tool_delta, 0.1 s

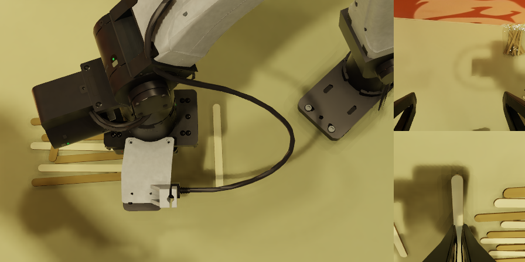R -51 719 234, 1 100 1, -100 1 -2, 8. L -455 428 69, -33 88 35, 71 -1 70, 98. Camera 737, 0 94 33, 100 0 0

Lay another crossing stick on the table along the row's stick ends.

R501500499499500499496 L500500500
